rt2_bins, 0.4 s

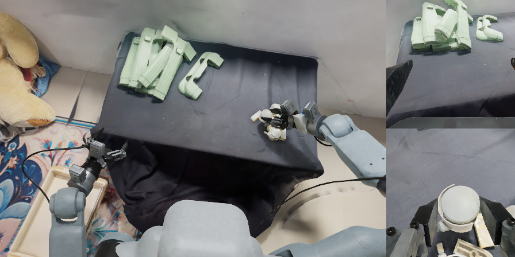R 590 -228 93, 46 62 -64, 80 -60 0, 46. L 421 328 161, 94 -26 -24, -27 -96 -1, 101. Camera -5 26 1168, 42 3 -91, 10 -100 2

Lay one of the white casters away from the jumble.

0 127 130 128 128 128 128 170 128 128 128 128 128 128 0
